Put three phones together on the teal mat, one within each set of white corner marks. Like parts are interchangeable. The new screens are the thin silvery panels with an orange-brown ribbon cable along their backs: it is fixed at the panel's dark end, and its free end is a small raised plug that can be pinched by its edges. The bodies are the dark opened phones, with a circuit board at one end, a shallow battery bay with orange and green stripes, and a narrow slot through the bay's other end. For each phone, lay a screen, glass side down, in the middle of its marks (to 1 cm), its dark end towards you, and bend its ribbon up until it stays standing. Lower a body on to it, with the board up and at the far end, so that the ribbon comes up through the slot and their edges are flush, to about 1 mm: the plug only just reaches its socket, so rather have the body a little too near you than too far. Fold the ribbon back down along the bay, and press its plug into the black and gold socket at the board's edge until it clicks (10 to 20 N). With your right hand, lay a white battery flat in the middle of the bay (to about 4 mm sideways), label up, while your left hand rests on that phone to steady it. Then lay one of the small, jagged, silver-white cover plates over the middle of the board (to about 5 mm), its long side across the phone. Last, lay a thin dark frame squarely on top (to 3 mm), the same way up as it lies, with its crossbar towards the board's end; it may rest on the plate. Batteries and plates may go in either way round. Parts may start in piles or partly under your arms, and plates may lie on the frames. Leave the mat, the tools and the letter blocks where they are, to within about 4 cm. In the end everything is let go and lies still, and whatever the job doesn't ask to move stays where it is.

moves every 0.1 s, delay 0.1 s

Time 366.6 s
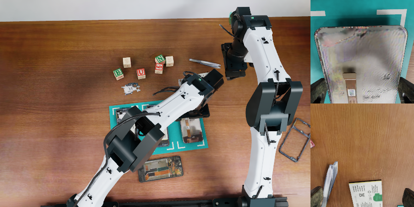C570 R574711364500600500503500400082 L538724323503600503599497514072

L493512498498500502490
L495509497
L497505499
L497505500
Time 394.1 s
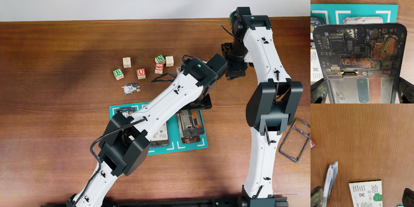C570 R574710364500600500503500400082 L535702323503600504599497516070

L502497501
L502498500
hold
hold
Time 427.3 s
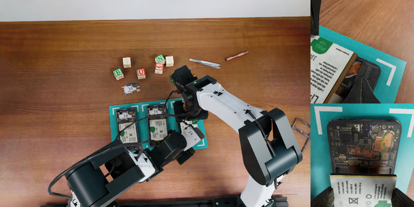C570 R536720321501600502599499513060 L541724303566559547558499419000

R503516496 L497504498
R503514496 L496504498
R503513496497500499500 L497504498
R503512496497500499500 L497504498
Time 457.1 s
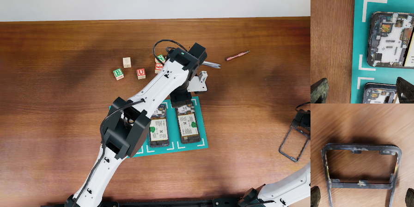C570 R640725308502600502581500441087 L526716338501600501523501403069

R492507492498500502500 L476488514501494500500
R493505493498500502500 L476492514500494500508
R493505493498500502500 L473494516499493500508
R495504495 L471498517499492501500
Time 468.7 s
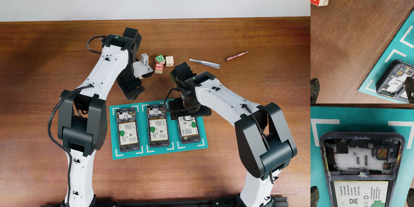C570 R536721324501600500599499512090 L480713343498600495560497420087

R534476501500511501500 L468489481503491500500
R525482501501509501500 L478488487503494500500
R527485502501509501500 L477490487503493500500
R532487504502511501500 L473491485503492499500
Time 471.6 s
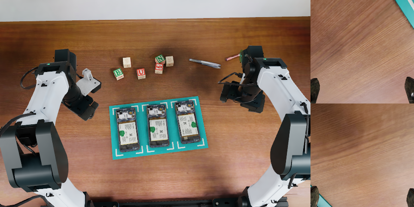C570 R578711329501600497594498465090 L444710324500600497584499445087

R500498501
hold
hold
hold
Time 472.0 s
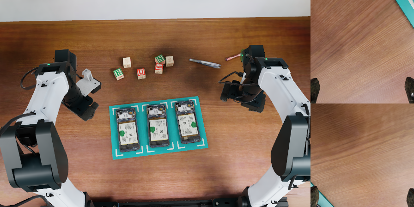C570 R578710329501600498594499465090 L444710323500600497584499445087

hold
hold
hold
hold
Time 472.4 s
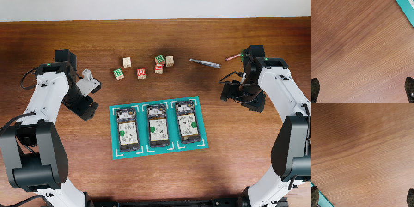C570 R578710329500600498594499465090 L444710324500600497584499445087

hold
hold
hold
hold
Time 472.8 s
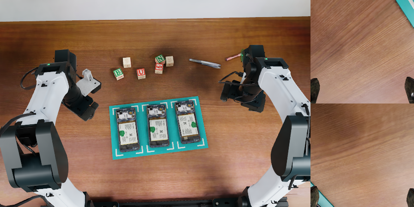C570 R578710329500600498594499465090 L444710324500600497584499445087

hold
hold
hold
hold
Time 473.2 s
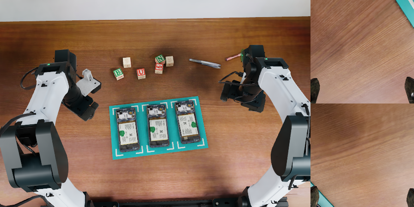C570 R578710329500600498594499465090 L444710324500600497584499445087

done
